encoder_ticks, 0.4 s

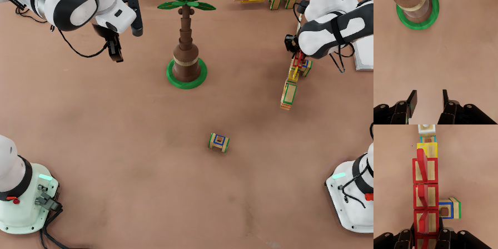R joints 17 3 2 -148 -6 154 44, 434 -384 106, 7 -4 -100, -31 -95 1, 32. L joints -12 -15 -31 -138 -7 124 41, 337 216 264, 0 0 -100, -98 -20 0, 42. Camera -236 -6 1048, 40 2 -92, 0 -100 -2
2241,2083,2075,363,1976,3801,2545,32,1912,1873,1695,483,1965,3463,2511,42

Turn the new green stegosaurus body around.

2241,2051,2075,358,1980,3791,2541,0,1912,1873,1695,483,1965,3463,2511,42
